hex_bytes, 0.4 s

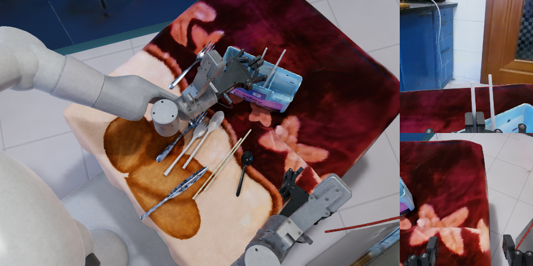R 214 783 130, 56 58 60, 72 3 -70, 70. L 137 882 444, 82 2 57, 57 -8 -82, 3. Camera 1020, 0 96 29, 100 0 0

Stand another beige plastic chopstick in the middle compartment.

8008008008008008000007DE7EC8198077DE7EAFFF
